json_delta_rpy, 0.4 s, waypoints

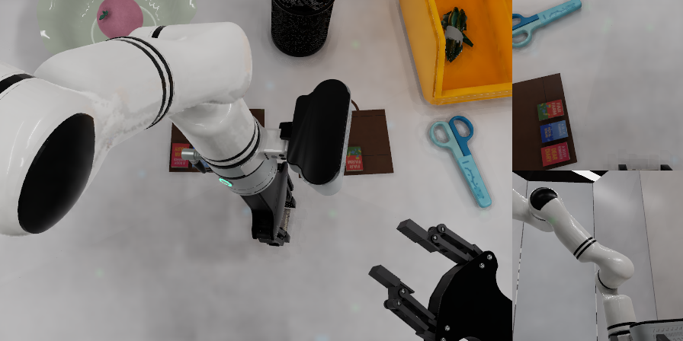R 231 -123 256, 57 78 25, 81 -59 0, 42. L 333 -39 50, -6 -27 -96, -98 22 0, 31. Camera 99 0 785, 37 -1 -93, -3 -100 0

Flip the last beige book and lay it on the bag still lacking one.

{"right": {"position": {"x": 11.2, "y": 2.3, "z": -6.5}, "rotation": {"roll": 6.9, "pitch": 19.7, "yaw": 13.1}, "grip": 0.68}, "left": {"position": {"x": -13.5, "y": 6.4, "z": 45.7}, "rotation": {"roll": -24.3, "pitch": -3.4, "yaw": 4.1}, "grip": 0.38}}
